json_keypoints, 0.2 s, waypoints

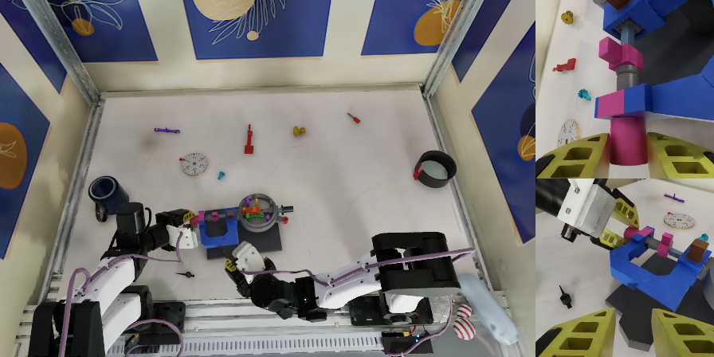R 113 76 115, 68 66 -32, 70 -72 1, 22. L 236 194 70, 57 -64 -51, -72 -10 -69, 22. Camera -175 -7 977, 51 0 -86, -3 -100 -1
{"right": {"points": [31.5, -3.0, 153.6, 98.6, 90.9, 114.8, 127.7, 61.0, 115.3]}, "left": {"points": [167.6, 271.7, 131.1, 221.3, 192.3, 56.0, 251.2, 196.3, 84.7]}}

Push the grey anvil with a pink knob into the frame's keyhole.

{"right": {"points": [46.3, -27.4, 182.5, 113.2, 66.7, 143.8, 142.2, 37.3, 144.4]}, "left": {"points": [167.9, 272.8, 130.0, 216.7, 191.8, 51.3, 255.7, 196.8, 89.4]}}
